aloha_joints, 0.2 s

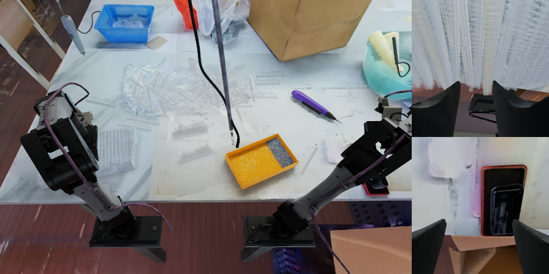R joints -58 117 106 -69 -17 -58, 233 -593 123, 33 2 -94, 1 -100 -2, 81. L joints 32 97 73 -66 0 17, 222 400 96, 0 1 -100, 25 -97 -1, 39. Camera -173 -2 838, 54 0 -84, 0 -100 0
[0.553, 1.695, 1.277, -1.152, -0.007, 0.296, 0.45, -1.020, 2.048, 1.852, -1.213, -0.296, -1.008, 0.93]

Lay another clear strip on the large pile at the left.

[0.575, 1.696, 1.239, -1.131, 0.002, 0.301, 0.00, -1.020, 2.048, 1.852, -1.213, -0.296, -1.008, 0.94]
